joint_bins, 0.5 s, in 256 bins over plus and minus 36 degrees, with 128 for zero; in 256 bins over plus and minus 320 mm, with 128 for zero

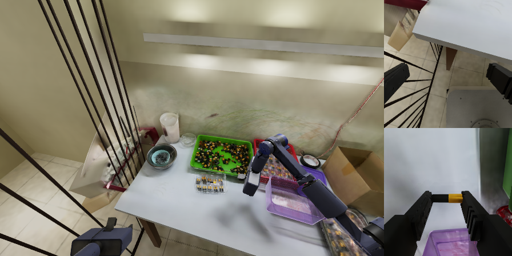R joints -37 71 56 -81 34 102 -36, 553 -275 54, -1 1 -100, 91 -42 -1, 29. L joints 91 107 -62 -116 34 70 -19, 377 274 74, 60 -1 -80, 1 -100 2, 82. Base. Camera 173 -1 766, 75 -1 -66, 0 -100 1

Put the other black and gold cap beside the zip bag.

154 196 126 214 88 101 64 0 128 128 128 128 128 128 128 255 128 128 128
